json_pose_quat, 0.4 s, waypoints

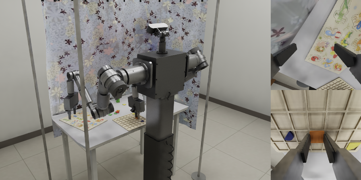R 257 -17 24, 0 -10 -99, 100 -3 0, 23. L 467 428 100, 3 2 -100, 65 -76 0, 80. Camera -1029 1088 868, 72 -61 -34, -64 -76 0
{"right": {"position": [0.257, -0.017, 0.024], "rotation": [0.035, 0.717, 0.695, -0.036], "gripper": 0.023}, "left": {"position": [0.467, 0.428, 0.100], "rotation": [0.006, -0.938, -0.346, -0.017], "gripper": 0.080}}

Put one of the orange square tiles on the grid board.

{"right": {"position": [0.256, -0.019, 0.023], "rotation": [0.038, 0.721, 0.691, -0.036], "gripper": 0.013}}
